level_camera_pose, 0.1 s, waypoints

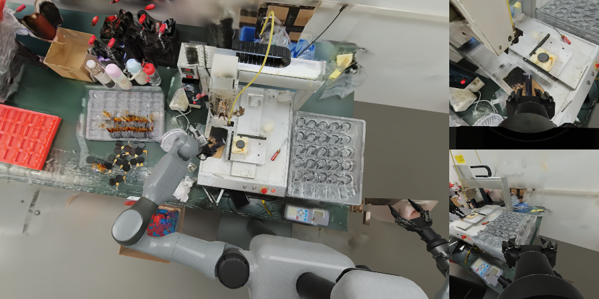R 731 983 -43, -20 58 79, 97 3 23, 89. L -57 1156 231, 37 91 21, 49 0 -87, 45. Camera 1334, 0 98 19, 100 0 0
R683746239480558579597503523089 L486789308537591521549500413045

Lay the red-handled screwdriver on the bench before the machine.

L498776308552577537559500419040
